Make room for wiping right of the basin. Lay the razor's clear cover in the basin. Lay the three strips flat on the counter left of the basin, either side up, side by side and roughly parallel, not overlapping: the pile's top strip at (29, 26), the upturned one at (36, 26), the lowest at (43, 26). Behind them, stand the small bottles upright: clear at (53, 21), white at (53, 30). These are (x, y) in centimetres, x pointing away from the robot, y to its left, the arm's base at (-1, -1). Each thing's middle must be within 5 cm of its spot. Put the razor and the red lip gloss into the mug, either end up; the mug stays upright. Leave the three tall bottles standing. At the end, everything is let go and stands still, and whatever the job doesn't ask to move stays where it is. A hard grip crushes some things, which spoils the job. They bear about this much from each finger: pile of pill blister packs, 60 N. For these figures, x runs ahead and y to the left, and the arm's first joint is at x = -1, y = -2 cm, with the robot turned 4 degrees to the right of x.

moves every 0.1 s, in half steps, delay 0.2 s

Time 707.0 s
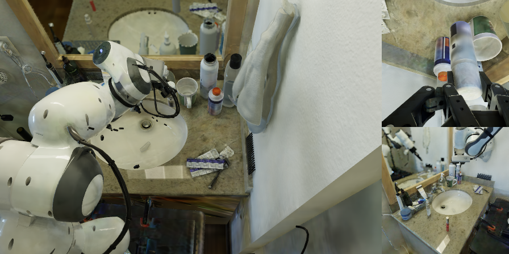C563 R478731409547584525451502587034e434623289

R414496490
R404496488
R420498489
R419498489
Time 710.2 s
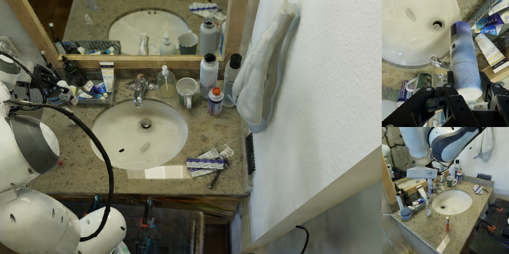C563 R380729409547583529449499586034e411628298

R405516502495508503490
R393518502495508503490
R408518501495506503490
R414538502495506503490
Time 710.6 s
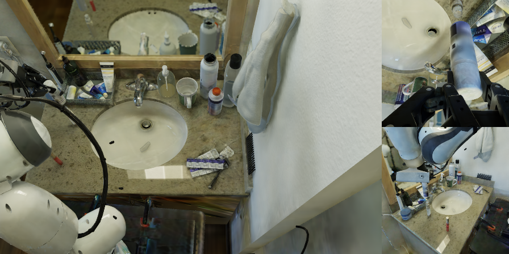C563 R368729409547583528449499586034e406631301

R418558503495506503490
R416574503495506503490
R432562502495506503490
R449574499497506505490
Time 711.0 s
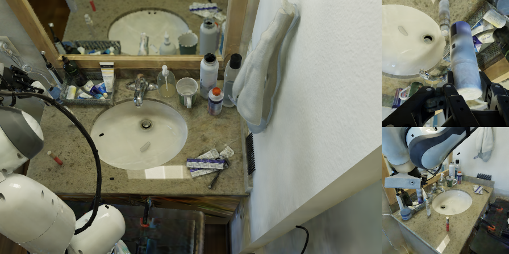C563 R358735409548583528449500586034e400635305

R465586501497506505490
R471600500497506505490
R473586502497506505490
R475592503499504506490
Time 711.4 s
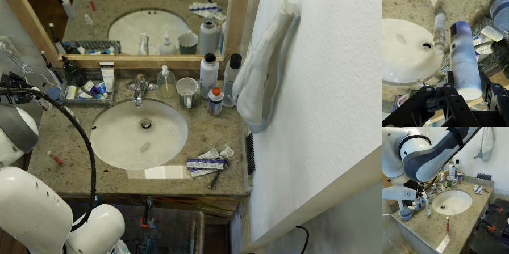C563 R356744409548583527450501587034e396638309

R474594505501504506490
R476594505501502506490
R480578506
R484570509
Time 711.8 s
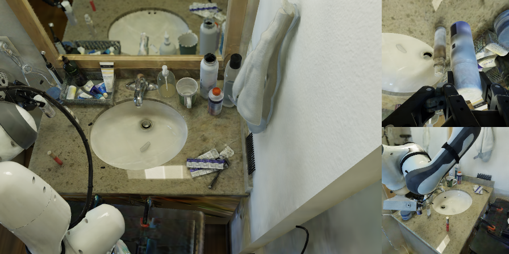C563 R354756408548584525451502587034e392643312

R485560511
R485552511
R485544511
R486540509
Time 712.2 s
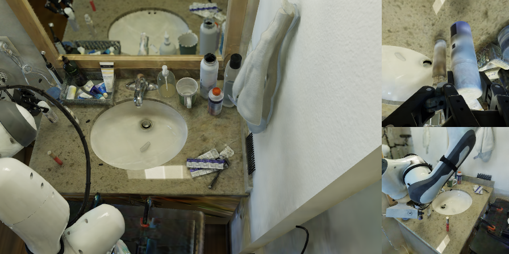C563 R354765408548584525451502587034e390646315

R486536509
R486534509
R486534509
R486534509
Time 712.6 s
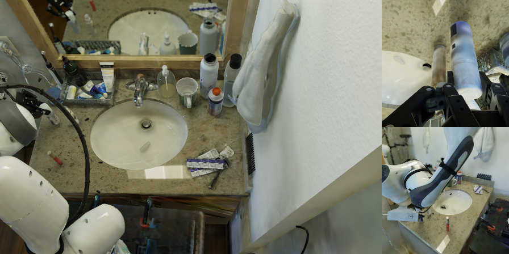C563 R354768408548584525451502587034e389648316

R486534509
R486530509
R486524509
R486518509
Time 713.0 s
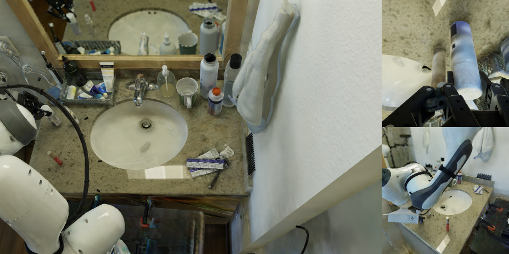C563 R354771408548584525451502587034e389649317

R486514509
R486514509
R489514506
R493510505
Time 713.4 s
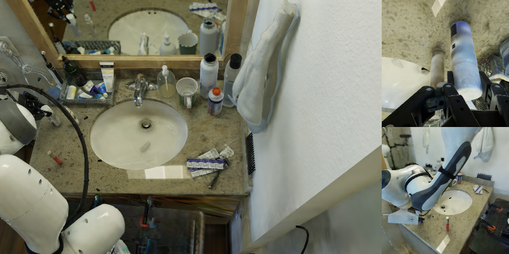C563 R353772409547585525451501587034e388650317

R496506501
hold
hold
hold
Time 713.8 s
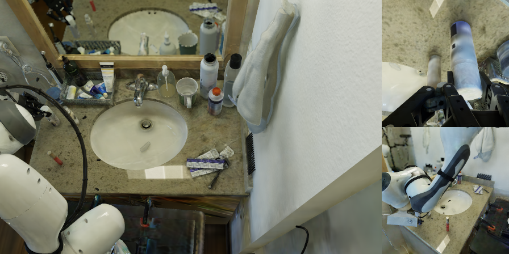C563 R352773409547585526452500587034e387651318

hold
R502498498500500500537
R502498498500500500537
R502498498500500500537
R500498498500500500529
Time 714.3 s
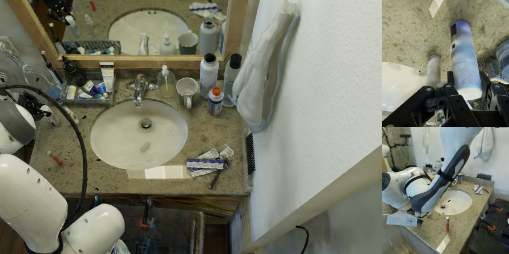C563 R352773410547585526452500588047e387651318

R500498498500500500519
R500498498500500500510
hold
hold
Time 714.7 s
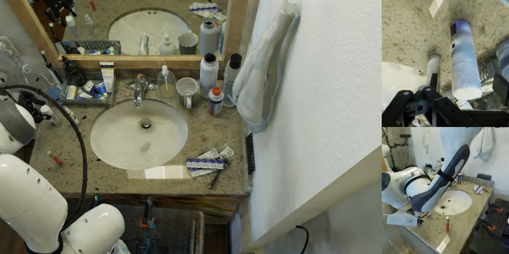C563 R352773410547585526452500588072e387650318

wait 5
R502472498
R502444498
R524412491498502502500
R549392480497504503500
R579414466493506505500
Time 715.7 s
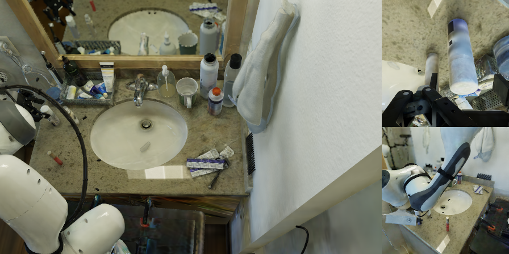C563 R352766411546584528452497588072e390647315

R600446452490508508500
R610478444488508510500
R584498450488506510500
R578508451490504510500
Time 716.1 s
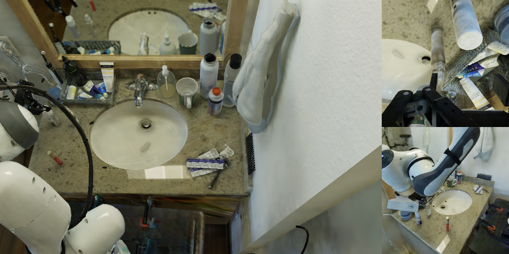C563 R362756409546585526456496590072e396640311

R578510451489504512500
R585510448489504512500
R568506457491502512500
R570504458491504512500
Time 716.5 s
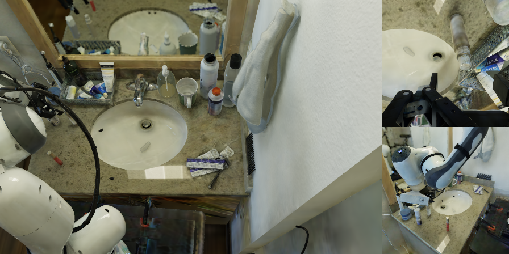C563 R374758405545587523460496592072e402635308

R575504457491504514500
R583508454490506516500
R566506461493504515500
R569506462493504515500
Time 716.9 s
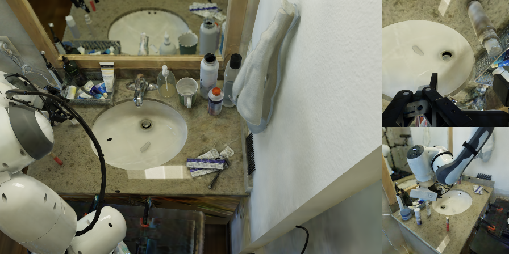C563 R387759401541589520464496593072e408631304

R572508458493506515500
R581510456493506515500
R563506462493504513500
R565506463493504513500
